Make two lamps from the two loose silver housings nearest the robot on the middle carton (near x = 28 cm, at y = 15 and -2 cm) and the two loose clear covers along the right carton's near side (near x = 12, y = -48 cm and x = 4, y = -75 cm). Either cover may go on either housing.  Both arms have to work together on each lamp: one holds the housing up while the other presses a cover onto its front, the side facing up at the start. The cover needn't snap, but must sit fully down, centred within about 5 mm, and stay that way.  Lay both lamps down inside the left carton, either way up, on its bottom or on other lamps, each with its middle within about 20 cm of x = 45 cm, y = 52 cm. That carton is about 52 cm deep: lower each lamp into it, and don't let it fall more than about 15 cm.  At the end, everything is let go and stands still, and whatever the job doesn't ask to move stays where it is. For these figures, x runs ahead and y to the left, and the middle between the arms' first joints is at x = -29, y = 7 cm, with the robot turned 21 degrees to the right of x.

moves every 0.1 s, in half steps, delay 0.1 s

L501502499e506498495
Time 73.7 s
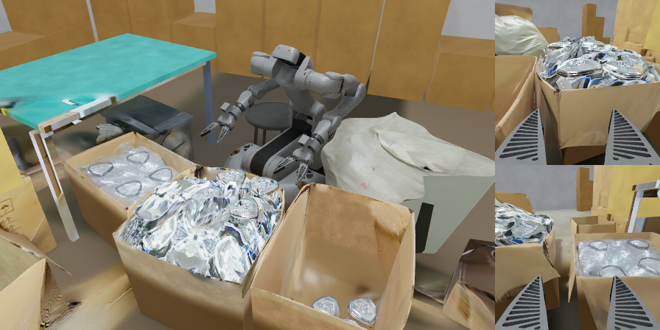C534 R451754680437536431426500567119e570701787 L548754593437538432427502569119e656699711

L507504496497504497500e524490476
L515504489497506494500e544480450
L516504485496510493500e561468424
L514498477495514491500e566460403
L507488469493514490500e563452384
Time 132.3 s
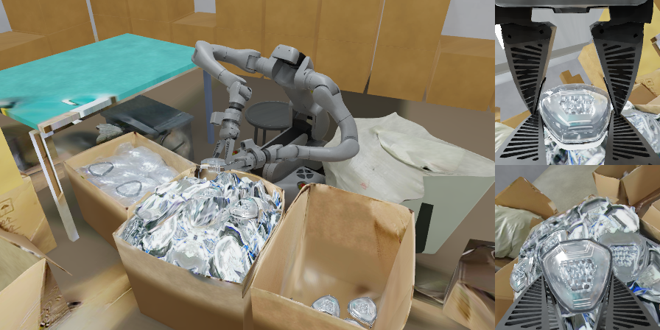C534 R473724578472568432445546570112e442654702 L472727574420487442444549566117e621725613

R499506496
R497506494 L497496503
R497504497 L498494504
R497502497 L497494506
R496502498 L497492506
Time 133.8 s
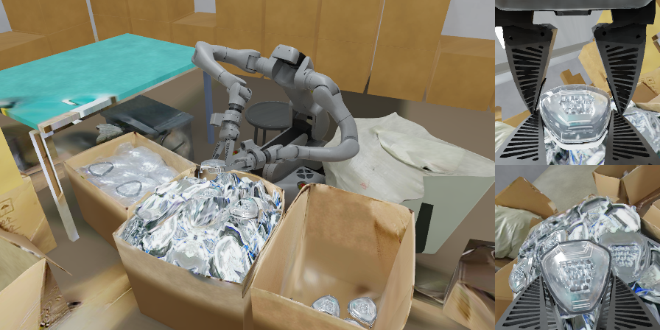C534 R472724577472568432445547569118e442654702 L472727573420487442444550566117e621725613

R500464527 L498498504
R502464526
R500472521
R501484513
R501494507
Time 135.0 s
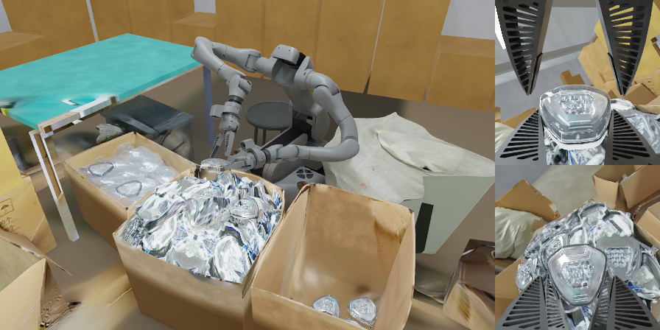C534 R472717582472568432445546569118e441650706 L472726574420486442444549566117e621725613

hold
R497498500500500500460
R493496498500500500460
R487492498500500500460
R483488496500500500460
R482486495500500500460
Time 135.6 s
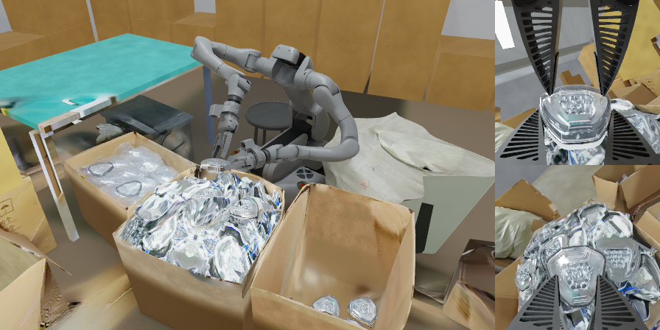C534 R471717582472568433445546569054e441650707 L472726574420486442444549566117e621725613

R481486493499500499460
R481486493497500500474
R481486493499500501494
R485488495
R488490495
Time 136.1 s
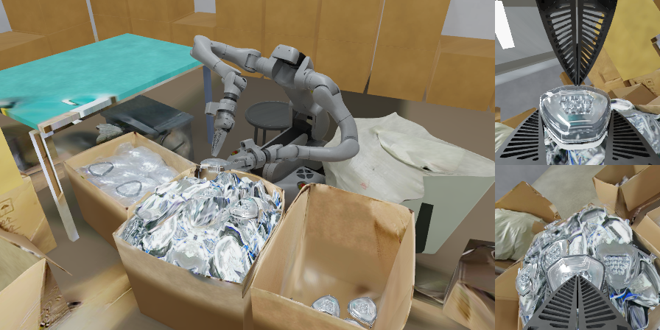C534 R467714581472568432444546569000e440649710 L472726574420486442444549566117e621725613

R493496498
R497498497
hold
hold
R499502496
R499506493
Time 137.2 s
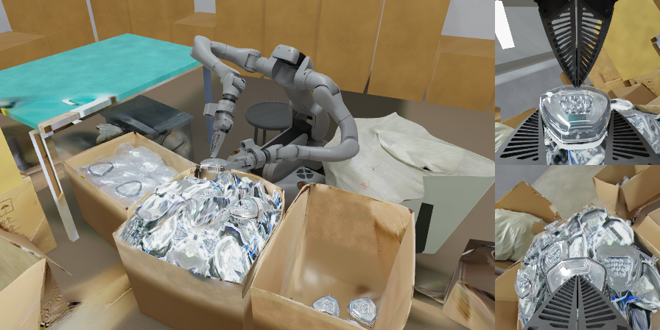C534 R466715580473568432445546569000e440650709 L472726574420486442444549566117e621725613

R498508491
R498510491
R498510491
R496510493
R499512493
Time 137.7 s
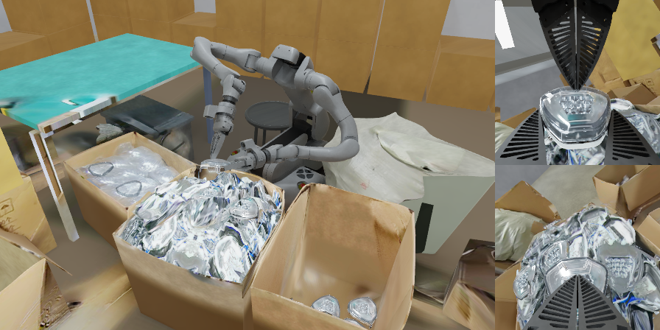C534 R466716578472568432445546569000e440651708 L472727574420486442444549566117e621725613

R500512492
R502512493
R500500500 L499496501
R500500500 L499494501
L499494501
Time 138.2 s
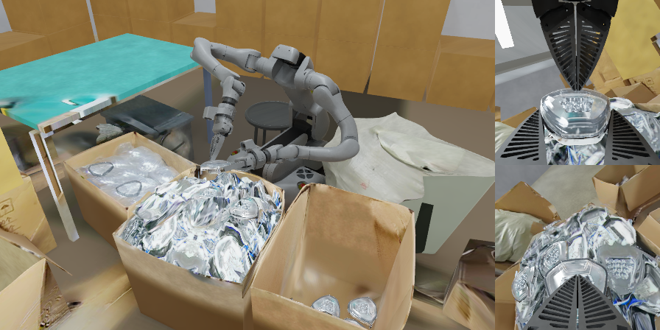C534 R465717578472568432445546569000e440651707 L472727574420487442444550566116e621725613

L499496501
L499496501
R500502500500500500540 L499496501
R500500500500500500540 L499496501
R500494503500500500540 L499496501
R500490506500500500540
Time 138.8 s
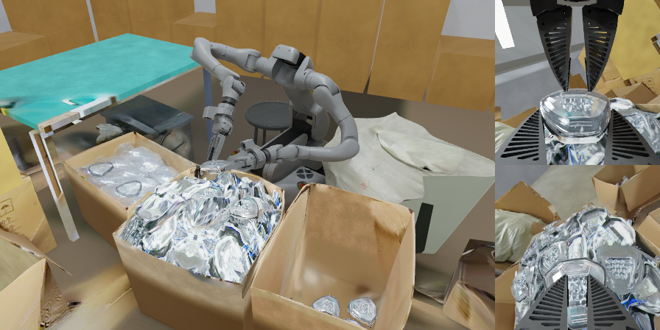C534 R465717578472568432445546569038e440651708 L472727574420487442444549566116e621725613

R495472521500500500540
R490456533500500500540
R475450541500500500540 L510500493503498497490
R465454548500502500531 L519500488504496496490
R465462545500502500516 L522506488506496495490
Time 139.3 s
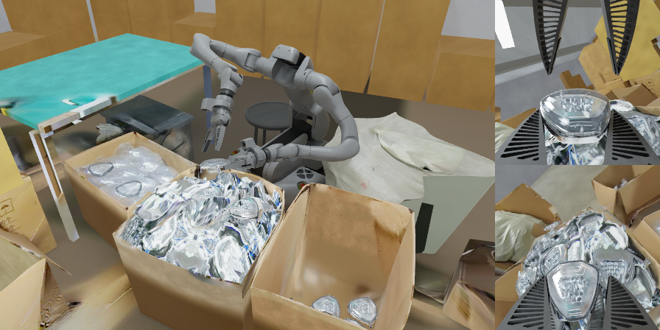C534 R462709585472568433445546569109e439648716 L473725574420487442444549567116e622724613

R462470545499500501505 L538506479512494492490
R453476550 L554502470516492491490
R445478552 L561504472516490488490
R464484529 L539512486509494492490
R475488520 L542510487512494492490
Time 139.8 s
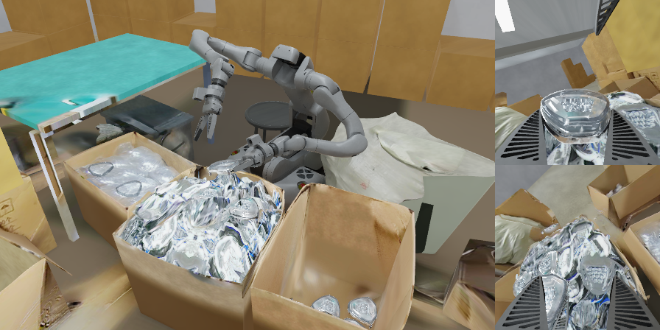C534 R453703596472568432445546569119e436648732 L483724568423497437443545568116e630718612

R476490524 L558506472518492490490e545474514
R469488528 L568504471518490487490e549470518
R478492520 L544522490515494489490
R487496509 L546516488515494489490
R493500504 L562506474518492487490
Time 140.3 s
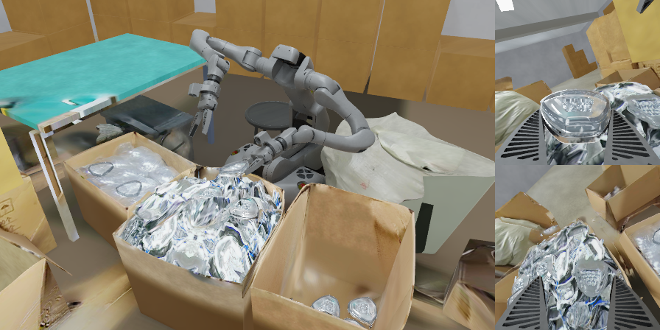C534 R448701601472568432445546569119e436650739 L495722562427510432441540570116e638712615

R493500504e504486507 L569506472519490485490
R494500503e504484507 L545516487515494489490e520502522
R499490499 L546512485513494491490e516510523
L559508476518492490490
L567506472519490488490
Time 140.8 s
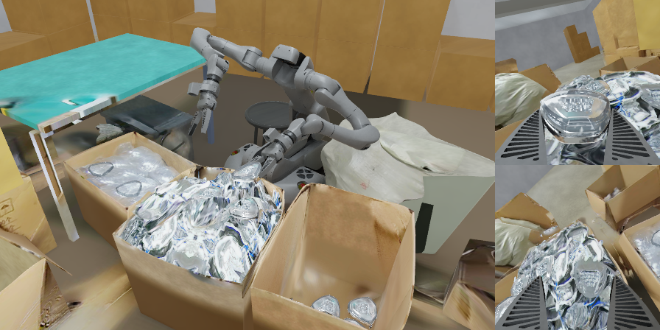C534 R447700602472568432444546569119e437648741 L509721555433525430439536571115e645709619

L546508483513492491490
L545500478512492492490
L560498471518492490490
Re504486502 L570494461519490488490
Re504486502 L548496473512492492490e520440490
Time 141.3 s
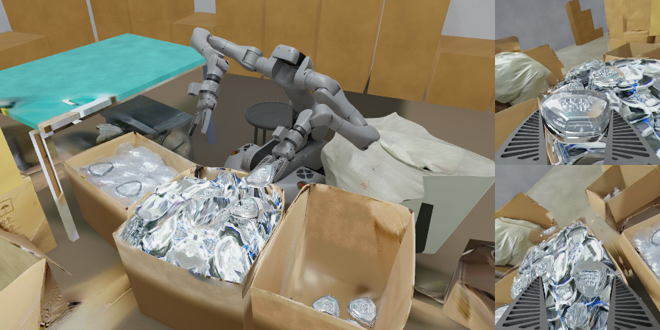C534 R447701602472568432444546569119e437648741 L522721550441541431437530572115e647707620

R499492499 L548494473510492491490e529420490
L559506473516492488490
L570500464518490487490
L549504477512492489490e516432499
L549502474512492489490e515426502
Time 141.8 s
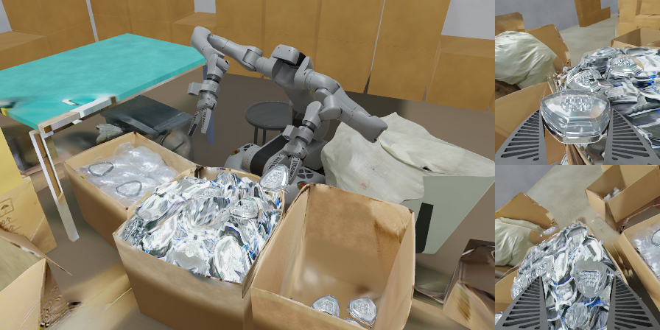C534 R447700602472568432444546569119e437647741 L536718543449553432434526570115e651693618

L558512478519492488490
L571506468521490487490
L548504478513494491490
L544514474513492491490e500446500
L551528467518490490490e494436497
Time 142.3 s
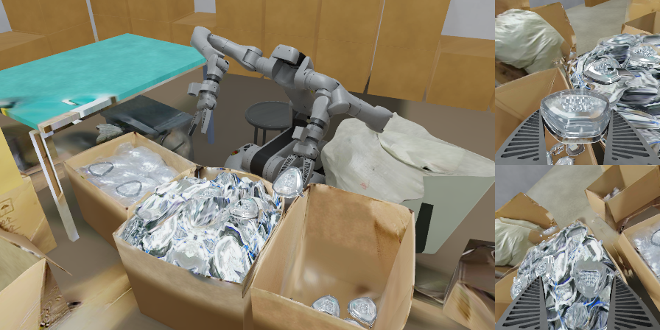C534 R447700602472568432444546569119e437646741 L548717536458565437431522569115e652679617

Re503488500 L551540470521490487490
Re503488500 L543550472519490488490
R500494497 L534554466516490491490
L532560463516490491490
L521532473509492495490
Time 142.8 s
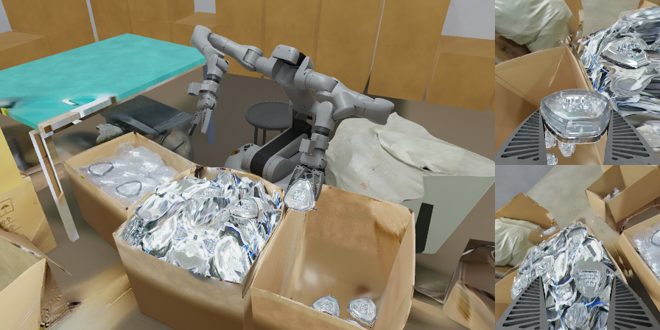C534 R447700602472568432444546569119e438645741 L558728528469577445426517565115e649669615

L518532473509492495490
L524550467513490494490
L528548456512488492490
L509502459503492500490
L505494452504492502490
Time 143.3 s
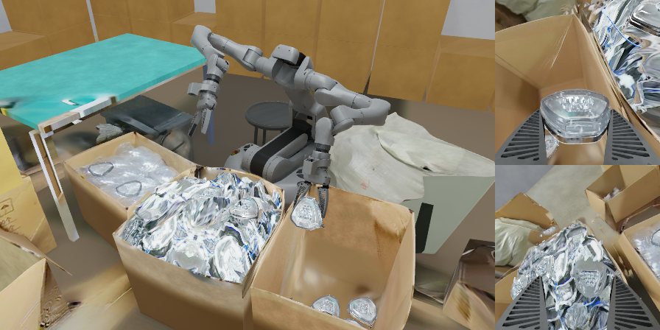C534 R447700602472568432444546569119e438645741 L564743522479585452423515561115e642667609

L518528457510490496490
L519522443509488498490
L506494446503490500490
L503498449504492502490e466526466
L509528457510492499490
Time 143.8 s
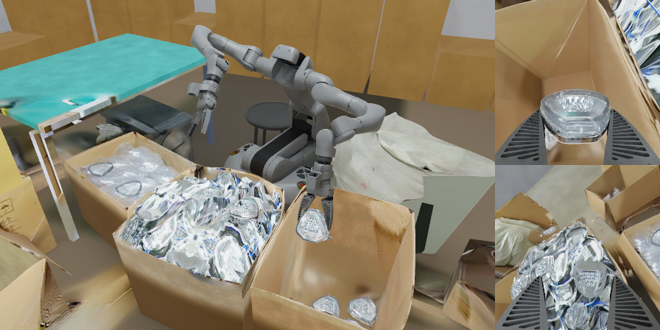C534 R447700602472568432444546569119e438645741 L570752514486590458419514556115e635670601

L516540458513490496490
L503522473507492499490
L502508463504492502490
L518540463510490496490
L518542457512490495490
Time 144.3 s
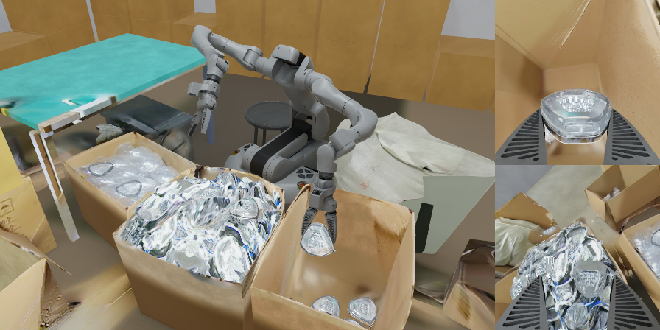C534 R447700602472568432444546569119e438645741 L575764506493594467415512552115e625672594

L500510465506494500490
L494514473503498500490
L508550482504500496490
L512568486506500495490
L505568490502504496490e469506490
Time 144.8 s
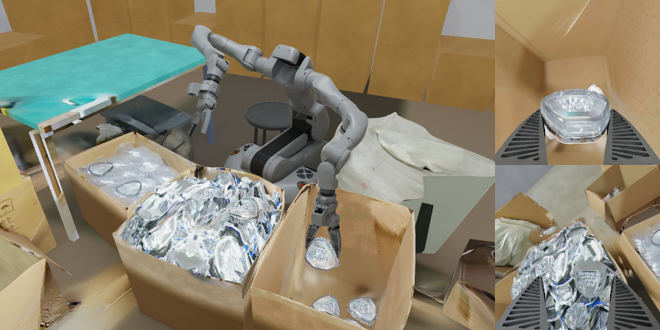C534 R447700602472568432444546569119e438645741 L578776499498596472414513550114e613671588

L497570497499510499490e488508495
L493562495496512501490
L503540494496508498490
L508550503497508497490
L507558502496510496490
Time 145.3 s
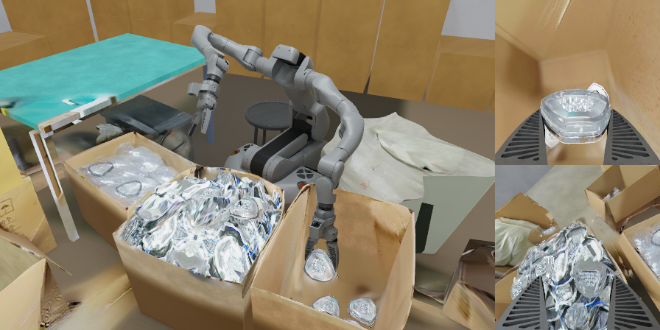C534 R447700602472568432444546569119e438645741 L577791498498596471418515556114e610674587

L508562506497510494490
L505550506497508497490
L503532506
L507528505499504499490
L507526502
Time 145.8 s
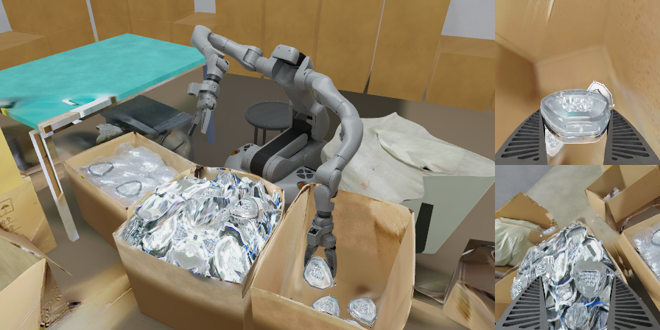C534 R447700602472568432444546569119e438645741 L578801499498595468423518561114e610679587

L507526505500504497490
L506522503
L507518502
L506516500499502499490
L507516502
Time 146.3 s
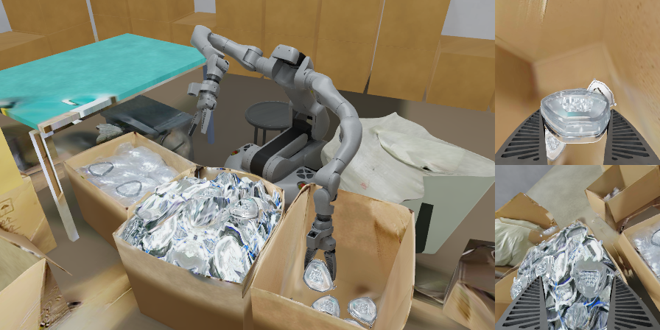C534 R447700602472568432444546569119e438645741 L578806499498595468424519563114e609681587

L506514503
L506512503499502499490
L504512502
L508508500
L510504499
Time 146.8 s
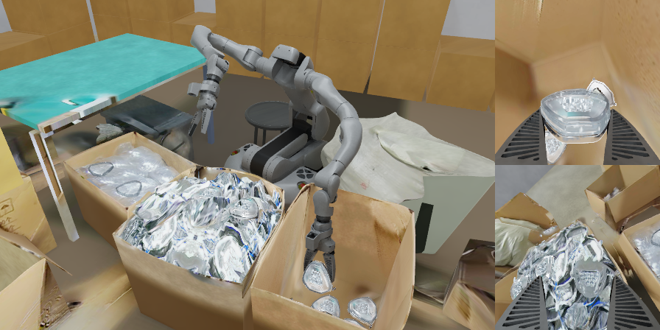C534 R447700602472568432444546569119e438645741 L577808499497594467426520564114e609682587

L508504500
L507504499
L507502499
L506502500
hold
hold
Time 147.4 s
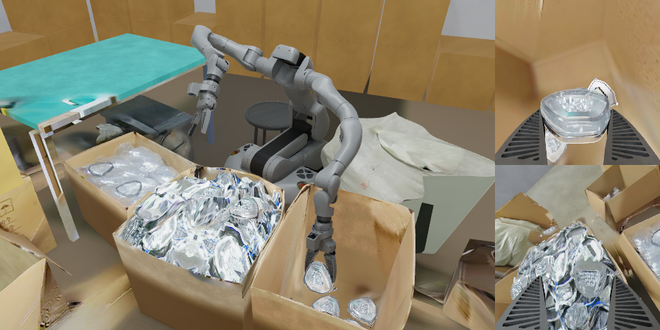C534 R447700602472568432444546569119e438645741 L578809499498594467426521564114e609682587

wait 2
L500510492496502498490
L502522482493504498490
L507542472486504496490
L507550466482504498490
L507540481487504498490
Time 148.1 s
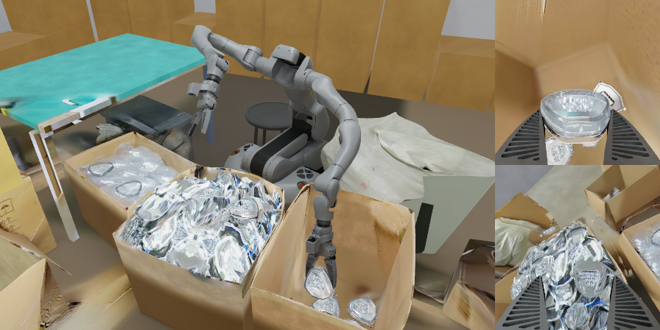C534 R447700602472568432444546569119e438645741 L579814494498592460427526563114e608685588

L508534485490504498490
L505530479490504498490
L507530483492502497490
L502524487493502498490
L502520490493502498490
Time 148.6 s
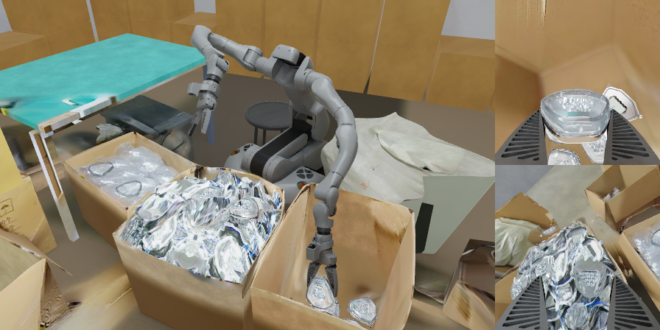C534 R447700602472568432444546569119e438645741 L580821490498588452429533563114e605692588

L503516492494502497490
L503514492
L500510492496502498490
L499510493
L502512493497502500490
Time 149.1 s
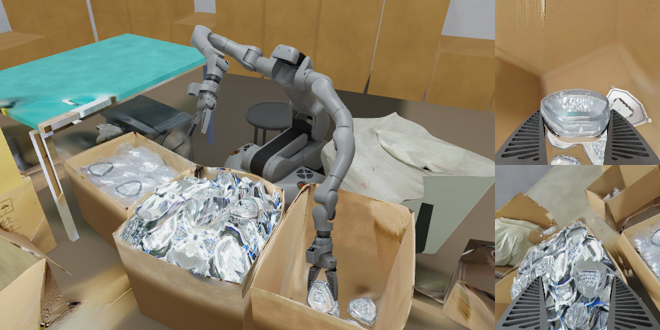C534 R447700602472568432444546569119e438645741 L581825487498585448431537562114e603695589

L500510494497502500490
L500506500
L501504501
hold
hold
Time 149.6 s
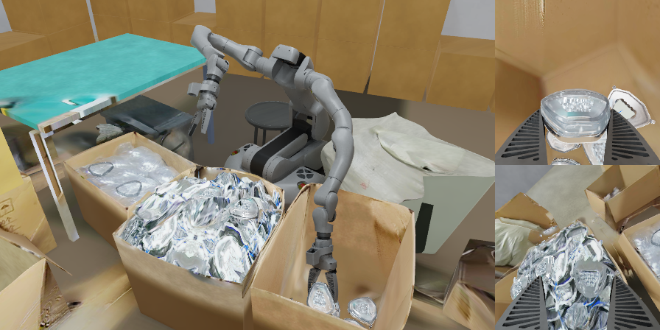C534 R447700602472568432444546569119e438645741 L581826487498585447431537562114e602696589

L500504500
L500506500
L500510500499498499490
L500512500
L500512500
L500512500
